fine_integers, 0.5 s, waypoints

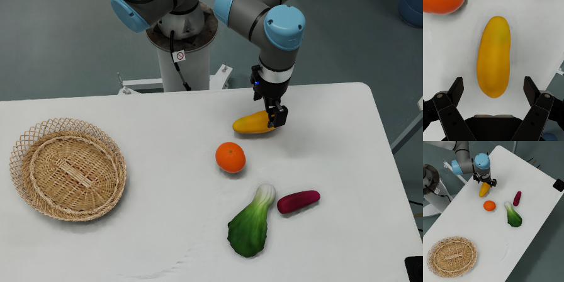R 275 366 76, 0 -1 -100, -73 -68 1, 84. Camera 809 438 887, -44 -18 -88, -39 92 1
27544,36573,7573,28727,-12557,28,8448

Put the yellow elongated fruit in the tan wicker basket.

27524,36562,2687,28727,-12557,28,8449
